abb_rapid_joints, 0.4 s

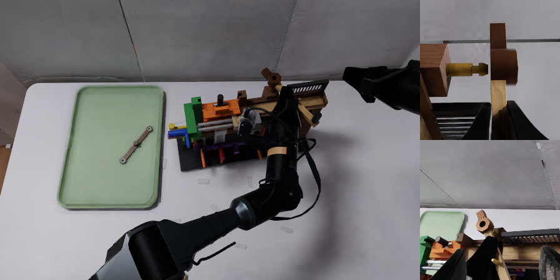R joints -9 78 -84 41 57 -21, 391 -244 404, 71 46 -53, 25 -87 -42, 50. L joints -61 139 -113 -72 -57 -28, 443 -151 264, 99 -15 1, -1 1 100, 10. Camera 67 12 864, 41 -1 -91, -1 -100 0
T_ROB_R: MoveAbsJ [-9.3,78.3,-84.4,40.6,56.8,-20.7], vmax, fine, tool0;
T_ROB_R: g_MoveTo 50.3;
T_ROB_L: MoveAbsJ [-61.3,139.4,-112.9,-72.3,-57.3,-28.2], vmax, fine, tool0;
T_ROB_L: g_MoveTo 10.0;

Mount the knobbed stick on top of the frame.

T_ROB_R: g_MoveTo 51.3;
T_ROB_L: MoveAbsJ [-61.4,140.4,-113.1,-72.0,-57.5,-28.5], vmax, fine, tool0;
T_ROB_L: g_MoveTo 0.0;
